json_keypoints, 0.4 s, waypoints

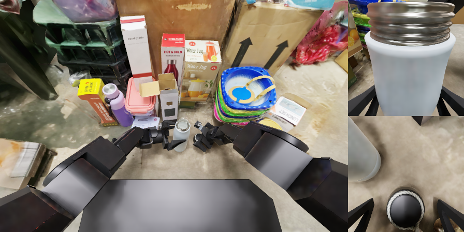R 541 -118 34, 29 46 -84, 85 -52 1, 94. L 507 -14 168, 23 -96 -17, -97 -24 0, 73. Base. Camera 221 22 805, 51 -1 -86, 0 -100 1
{"right": {"points": [506.7, -173.1, 134.9, 492.4, -88.1, 33.7, 590.2, -147.5, 34.7]}, "left": {"points": [478.5, 100.3, 189.3, 461.3, -25.5, 168.3, 551.7, -3.4, 168.3]}, "base": [0.0, 0.0, 0.000]}

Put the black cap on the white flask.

{"right": {"points": [507.1, -175.3, 134.7, 492.8, -91.5, 32.5, 590.4, -151.6, 33.7]}, "left": {"points": [477.2, 101.0, 187.3, 481.1, -19.9, 166.2, 530.9, -7.3, 166.3]}}
